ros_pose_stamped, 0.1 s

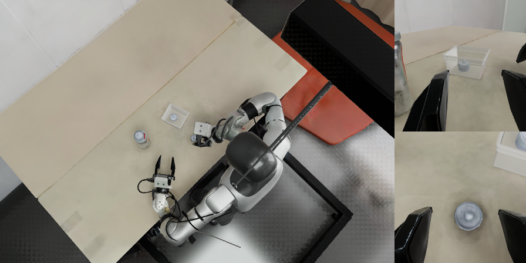R 250 11 53, 54 46 -71, 64 -77 -1, 55. L 254 161 90, 66 -75 9, -75 -66 1, 43. Camera -24 255 1392, 21 -19 -96, -67 -74 0
right_pose: {position: {x: 0.2502, y: 0.0107, z: 0.0533}, orientation: {x: -0.870, y: -0.312, z: -0.356, w: 0.136}}
right_gripper: {position: 0.0550}
left_pose: {position: {x: 0.2535, y: 0.1606, z: 0.0895}, orientation: {x: 0.614, y: -0.275, z: 0.673, w: 0.307}}
left_gripper: {position: 0.0432}

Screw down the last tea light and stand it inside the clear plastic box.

right_pose: {position: {x: 0.2522, y: 0.0106, z: 0.0553}, orientation: {x: -0.871, y: -0.309, z: -0.357, w: 0.136}}
right_gripper: {position: 0.0560}
left_pose: {position: {x: 0.2537, y: 0.1607, z: 0.0898}, orientation: {x: 0.613, y: -0.275, z: 0.674, w: 0.307}}
left_gripper: {position: 0.0442}
